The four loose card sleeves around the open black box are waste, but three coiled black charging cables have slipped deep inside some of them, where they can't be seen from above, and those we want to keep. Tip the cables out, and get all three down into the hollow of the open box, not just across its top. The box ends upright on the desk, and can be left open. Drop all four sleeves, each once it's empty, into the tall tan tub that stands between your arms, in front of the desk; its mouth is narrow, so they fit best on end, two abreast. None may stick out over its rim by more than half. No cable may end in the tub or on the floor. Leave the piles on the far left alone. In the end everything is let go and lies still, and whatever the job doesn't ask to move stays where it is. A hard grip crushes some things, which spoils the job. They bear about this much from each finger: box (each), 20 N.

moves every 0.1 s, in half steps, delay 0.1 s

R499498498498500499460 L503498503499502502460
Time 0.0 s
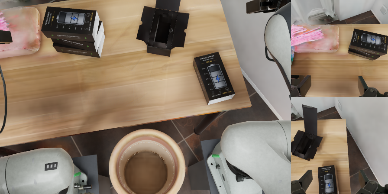C572 R580661362493588547599501513088e580614211 L399662337494588547599499515088e437616191

R499498496494500498460 L508498507499504504460
R494500486481498494460 L526494524494518515460
R490502478470498489460 L546488542490530526460
R484522477451496484471 L575488572481548543469
R479542479436496477479 L592488593476562553479
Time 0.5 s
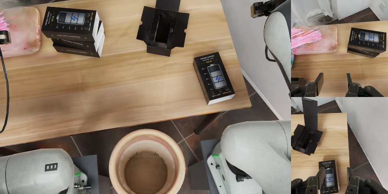C572 R579663359495592540599500514041e580612213 L403662339492589545600506507043e436613193

R478584498426498474490 L607506612468572560488
R478616519422498473500 L614524625463578562500
R478644541426498474500 L616546631459580561500
R479658557429498478500 L617562634456582560500
R481662567437498480500 L617578634453582555500
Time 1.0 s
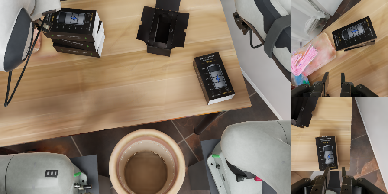C572 R574681356507600500598493519025e577595238 L423666356475590535583538460026e431598212

R482660576443498481500 L617588634451580555500
R484656585451498484500 L616598631450578550500
R485656589456498485500 L617608628446576549500
R484656591462498487500 L613616620445572545500
R485656589467498486500 L608620617446568543500
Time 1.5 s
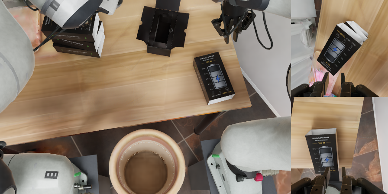C572 R571711366515593466597493524025e574588285 L445685376459588525537541416026e433588251

R487648582470500487500 L597622609450560536500
R489642576474500488500 L588622600453552532500
R493614560480500490500 L569604585461542526500
R496588549486498490500 L555584570469532520500
R501550534490498491500 L536548550481522515500
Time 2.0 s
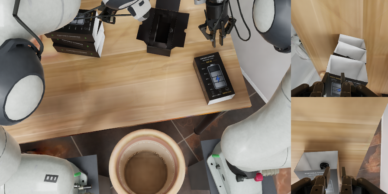C572 R568739377519585451597494525025e572602320 L461709391449585515499517401026e436596289

R502520523495498490500 L519518535490514512500
R504498516498500491500 L506492523496510507500
R505488510500500492500 L500480515498506506500
R507486506500500492500 L495476511500506506500
R508488502500500494500 L495478509500504506500
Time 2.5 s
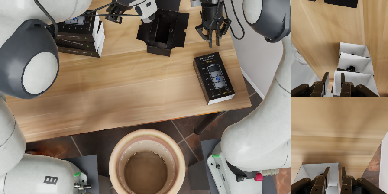C572 R567746381520583448596494526025e572608328 L465716396447584512492510401026e439603300

R508490502500500494500 L496482507500504506500
R508492502 L496482505500504506500
R506494502 L496484505501504504500
R504496501 L499488504
L498494501
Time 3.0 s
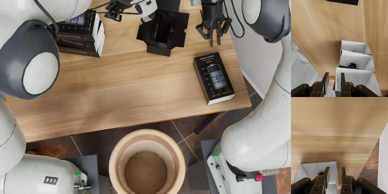C572 R568744381522582448596491526025e571608328 L465714396446583513491510401026e439603300

L496496499
L496498499
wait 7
L501502496
R499502496 L497504497
R500504492 L494508498
R503516482 L482520499
R506528471 L472530502
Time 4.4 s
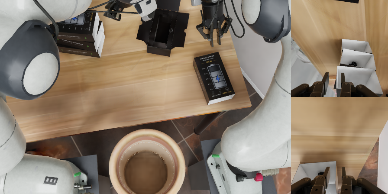C572 R569744381522582448596491526025e571608328 L464714397445582513490510401026e439603300

R510540459 L463538504
R511546455 L460542507
R511544455 L465542506
R512540460 L467540507
R509530469 L479532507
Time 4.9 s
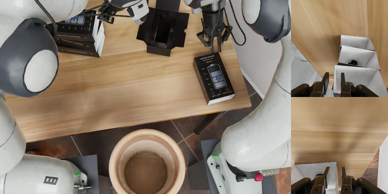C572 R570750375522582446596491526025e571608328 L457719397444582513490509401026e438603300

R506522479 L488524507
R504512487 L496518505
R502508492 L502514507
R502506494 L503514505
R501506496 L503514505
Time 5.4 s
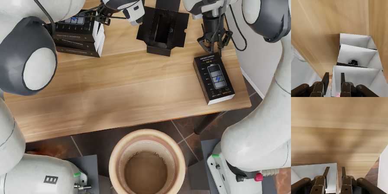C572 R571752372522581446596491526025e571608328 L454720397444582513490509401026e437603300

R503506497 L503514505
R504504495 L503512505
R504500495 L503510503
R503496497 L504506501
R500496500 L506504502
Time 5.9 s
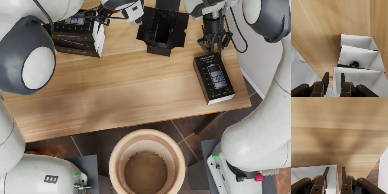C572 R571754371522582448596491526025e571608327 L454722398445582514489509401026e436603301

L506504502
L504504501
hold
hold
hold
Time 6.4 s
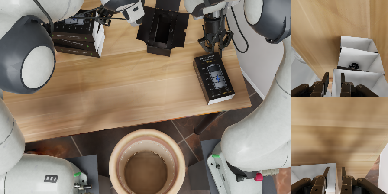C572 R571753371522583448596491526025e572607327 L455722397445583514490510401026e436603301

hold
L501498502
L501498502
L501498502
L501498502
L501498502
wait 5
L500500500499500502474
L500500500499500502474
L500500500499500502474
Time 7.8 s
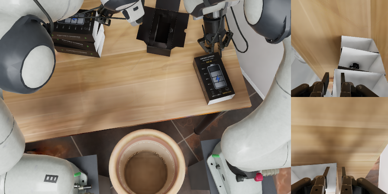C572 R571753371522583448596491526025e572607327 L455722398446583514490510401026e436603301

L498498499499500502489
hold
hold
hold
hold
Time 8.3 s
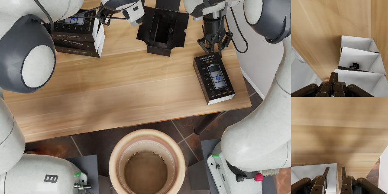C572 R571753371522582448596491526025e572608327 L455722398445583514490510401003e436603301

hold
hold
hold
hold
hold
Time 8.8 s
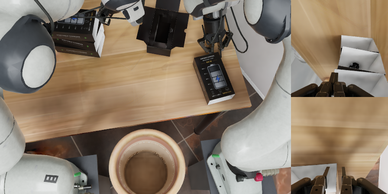C572 R571753371522583448596491526025e572608327 L455722398445582514490510401003e436603301

L500496500
L500492500
L507476490499504496497
L512460481500508494497
L530436448497518489497
L545418417495528482497
L561416374493540475497
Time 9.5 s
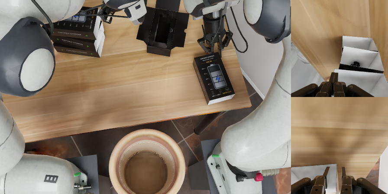C572 R571753371522583448596491526025e572608327 L459718397447583516486510401003e437601297

L565420342493548473497
L560436315493552473497
L555452303494554477497
L546464299492552477497
L543470302492550477497
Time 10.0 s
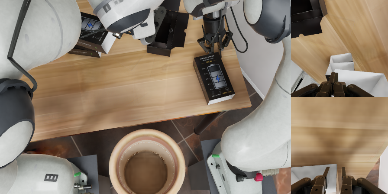C572 R571753371522583448596491526025e572608327 L477707372468592522458507410003e436589270

L540470305491548474497
L537466313489546472497
L534462316484542468497
L533460320479540465497
L531460320473538463497
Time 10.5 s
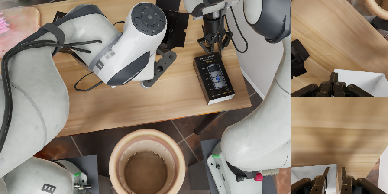C572 R571753371522583448596491526025e572608327 L489702337488598517433504426003e430588239

L531460320467538461497
L534462318462538460497
L536464317457536461497
L540466318453536461497
L545468317448536462497
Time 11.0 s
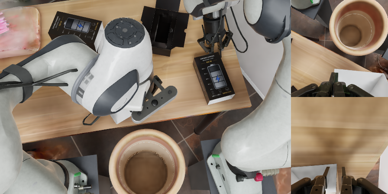C572 R571753371522583448596491526025e572608327 L498695303508599491417502444003e412592226

L548470318444534463497
L552472319440534464497
L554478326435532467497
L559484332430530469497
L554506364432526476497
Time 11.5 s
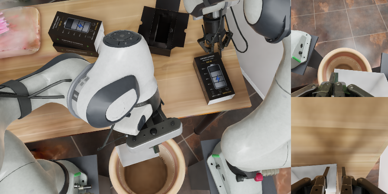C572 R571753371522582448596491526025e572608327 L507690268518586453406500465003e404592231

L552526392433522481497
L541562443444514484497
L534588483454508487497
L528618510465500490497
L527638522475496493497
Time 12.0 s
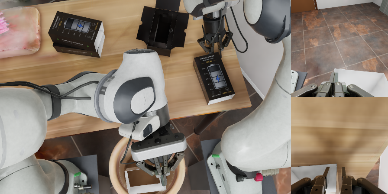C572 R571753371522582448596491526025e572608327 L512698250515563424402499480003e417587247

L527656522487494494497
L524664519493492496497
L523646515497492495497
L521624512499492496497
L519586512501494496497
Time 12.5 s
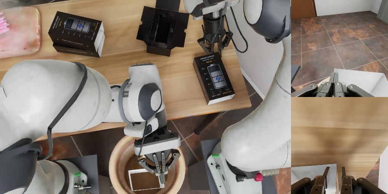C572 R571753371522582448596491526025e572608327 L512725251515555418402498480003e443589264

L519554512503494497497
L519526512504492495497
L518510511506490495497
L514504510506490493497
L512504508506490495497
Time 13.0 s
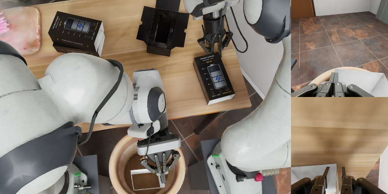C572 R571753371522582448596491526025e572608327 L513733252514554417402497481003e453593270

L510504507506490495497
L510504507506492495497
L505502506506494495497
L499500502503496497497
L494500498
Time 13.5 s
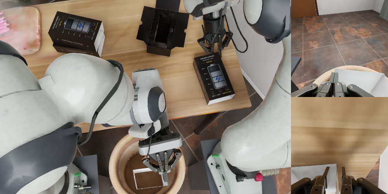C572 R571753371522582448596491526025e572608327 L516734253518556419402499478003e453593270

L492498498
L492496498
L496494499
L500494500
L499494502
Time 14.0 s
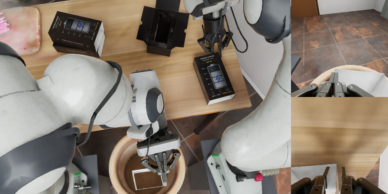C572 R571753371522582448596491526025e572608327 L515734252518556419403500478003e453593270

L499498502
hold
hold
hold
R501500498500498500474 L501502502499500502523
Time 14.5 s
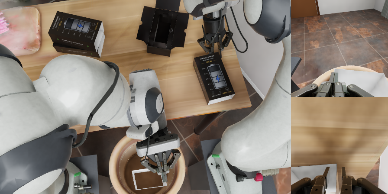C572 R571753371522582448596491526025e572608327 L515733252519556419403500478003e452593269

R501500498500498500474 L501502502499500502523
R501500498500498500476 L501502502499500502523
R501500498500498500491 L501502502499500502512
hold
hold
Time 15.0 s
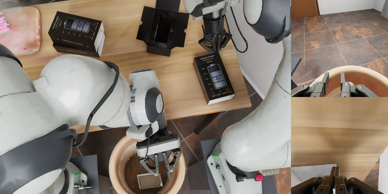C572 R571753371522582448596491526003e572608327 L515733252519556419403500478026e452593269

hold
hold
hold
hold
hold
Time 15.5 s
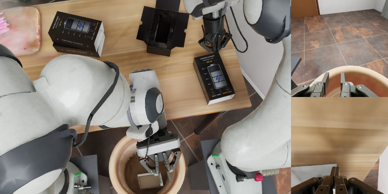C572 R571753371522582448596491526003e572608327 L515733252519556419403500477026e452592269

L501496502
L501490502
L495468511501498502500
L491446518502494507500
L473420549507484519500
L457400575513474529500
